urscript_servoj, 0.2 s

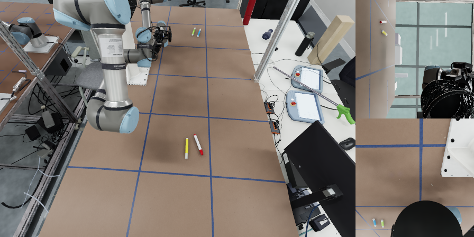R joints 12 -78 128 -49 101 -180, 200 -44 283, 1 73 -69, -100 1 0, 88. L joints -10 -113 -81 -214 -96 -97, 202 34 227, -1 -100 3, 0 3 100, 7. Camera 420 -1129 1010, -3 57 -82, 100 6 1
servoj([0.2159, -1.3679, 2.2311, -0.8524, 1.7569, -3.1387]) # right
rq_move(0) # right
servoj([-0.1768, -1.9749, -1.4122, -3.7406, -1.6788, -1.6845]) # left
rq_move(236) # left

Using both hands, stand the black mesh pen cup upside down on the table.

servoj([0.2106, -1.3648, 2.2193, -0.8443, 1.7516, -3.1382]) # right
rq_move(1) # right
rq_move(255) # left
